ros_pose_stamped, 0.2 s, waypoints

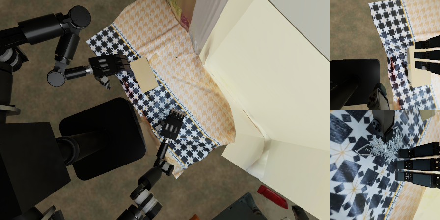R 546 -48 23, 4 4 -100, -99 -14 -4, 34, tips -111 -64 132, -108 -110 127, -78 -122 129, -55 -140 123. L 323 285 162, -37 -9 -92, 71 62 -34, 114, tips -113 42 144, -161 173 125, -135 195 125, -108 213 118. Camera 519 -35 1200, 2 4 -100, 93 -37 0
right_pose: {position: {x: 0.5459, y: -0.0482, z: 0.0231}, orientation: {x: -0.755, y: 0.655, z: -0.002, w: 0.027}}
right_gripper: {position: 0.0337}
right_thumb: {thumb_x: -0.1115, thumb_y: -0.0642, thumb_z: 0.1316}
right_index: {index_x: -0.1080, index_y: -0.1100, index_z: 0.1274}
right_middle: {middle_x: -0.0782, middle_y: -0.1220, middle_z: 0.1294}
right_ring: {ring_x: -0.0550, ring_y: -0.1402, ring_z: 0.1232}
left_pose: {position: {x: 0.3227, y: 0.2852, z: 0.1619}, orientation: {x: -0.420, y: -0.886, z: 0.123, w: 0.151}}
left_gripper: {position: 0.1140}
left_thumb: {thumb_x: -0.1130, thumb_y: 0.0416, thumb_z: 0.1438}
left_index: {index_x: -0.1608, index_y: 0.1734, index_z: 0.1251}
left_middle: {middle_x: -0.1351, middle_y: 0.1948, middle_z: 0.1250}
left_ring: {ring_x: -0.1078, ring_y: 0.2129, ring_z: 0.1181}

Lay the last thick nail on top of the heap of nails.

right_pose: {position: {x: 0.5465, y: -0.0490, z: 0.0231}, orientation: {x: -0.755, y: 0.655, z: -0.002, w: 0.027}}
right_gripper: {position: 0.0608}
right_thumb: {thumb_x: -0.1116, thumb_y: -0.0593, thumb_z: 0.1349}
right_index: {index_x: -0.1224, index_y: -0.1283, index_z: 0.1355}
right_middle: {middle_x: -0.0968, middle_y: -0.1467, middle_z: 0.1363}
right_ring: {ring_x: -0.0724, ring_y: -0.1650, ring_z: 0.1293}
left_pose: {position: {x: 0.3231, y: 0.2830, z: 0.1628}, orientation: {x: -0.421, y: -0.886, z: 0.123, w: 0.153}}
left_thumb: {thumb_x: -0.1129, thumb_y: 0.0419, thumb_z: 0.1437}
left_index: {index_x: -0.1607, index_y: 0.1732, index_z: 0.1253}
left_middle: {middle_x: -0.1349, middle_y: 0.1945, middle_z: 0.1250}
left_ring: {ring_x: -0.1078, ring_y: 0.2128, ring_z: 0.1174}
